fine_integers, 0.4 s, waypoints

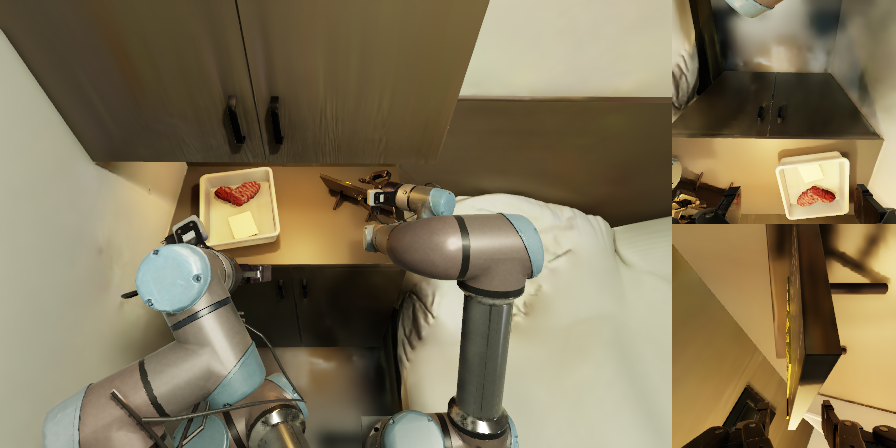R 719 -145 127, 58 67 -47, -81 39 -44, 45. L 263 135 424, 48 2 -88, -2 100 1, 88. Camera -87 -41 1088, 57 -2 -82, -2 -100 2
71855,-14518,12689,-13144,15898,2127,4514,26271,13470,42376,-245,26387,155,8760

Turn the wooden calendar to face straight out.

72029,-14393,12472,-13144,15911,2128,4067,26271,13471,42378,-245,26387,156,8760
